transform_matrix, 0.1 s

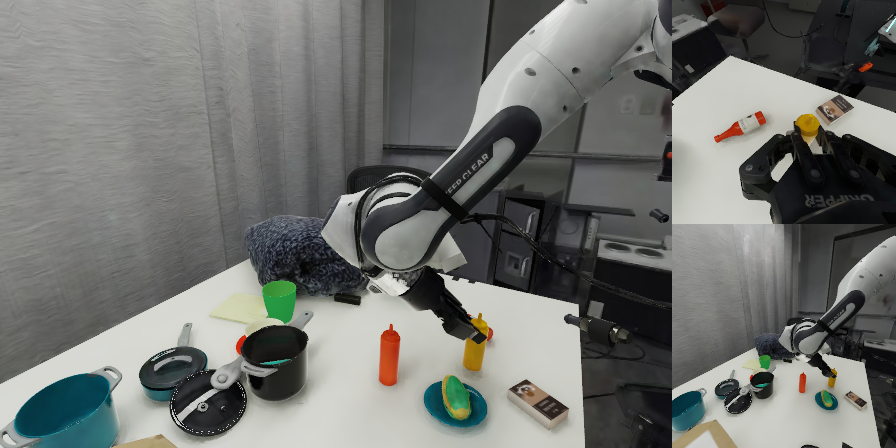R 463 -163 86, -65 -39 -65, -50 87 -2, 27. Camera 368 447 487, 51 -80 -32, -84 -54 -1
matrix: -0.577 -0.496 -0.649 0.463 -0.310 0.868 -0.387 -0.163 0.756 -0.022 -0.655 0.086; gripper: 0.027

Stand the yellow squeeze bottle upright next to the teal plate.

matrix: -0.569 -0.510 -0.645 0.467 -0.286 0.858 -0.426 -0.176 0.771 -0.058 -0.634 0.076; gripper: 0.000
